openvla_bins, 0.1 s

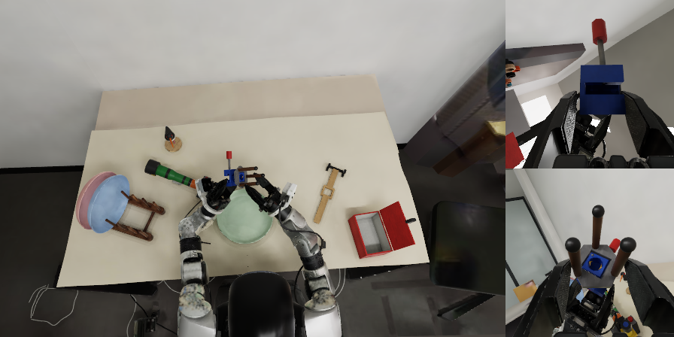R -4 37 830, -70 -70 -9, 43 -52 74, 49. L -65 36 863, 56 -70 -45, -58 5 -81, 41. Camera 1023, 1 -43 -90

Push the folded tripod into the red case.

129 128 127 128 128 128 18 128 128 128 128 128 128 0
